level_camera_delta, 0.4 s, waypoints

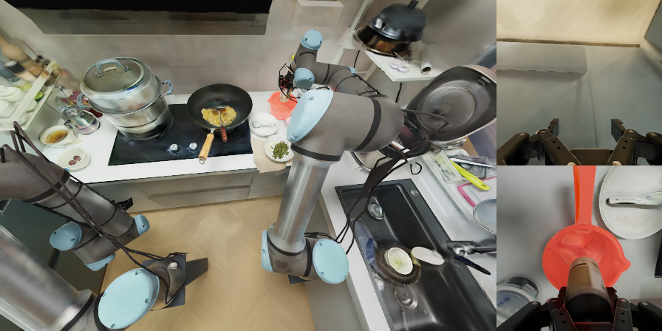R 259 598 807, -1 94 34, -100 0 -5, 58. L -584 856 221, -10 79 61, -98 1 -17, 77. Camera 773, 6 89 46, 100 -7 0

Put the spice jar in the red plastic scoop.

R502582499500500500460 L500500500500500500501
